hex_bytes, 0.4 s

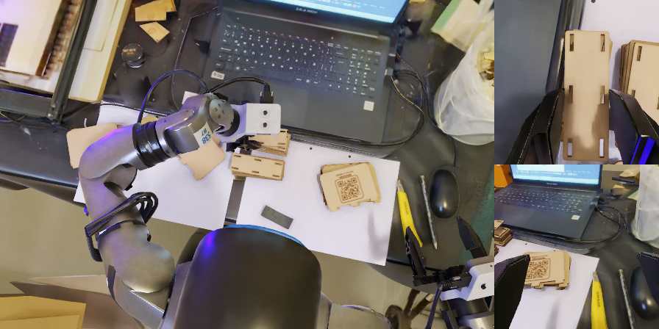R 306 612 -3, -19 26 95, 98 6 18, 82. L 29 705 171, 53 85 -2, -4 1 -100, 33. Camera 761, 1 99 16, 100 -1 0

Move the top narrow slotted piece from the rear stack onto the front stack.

8008008008008008000007E18FF8017837DD881C58
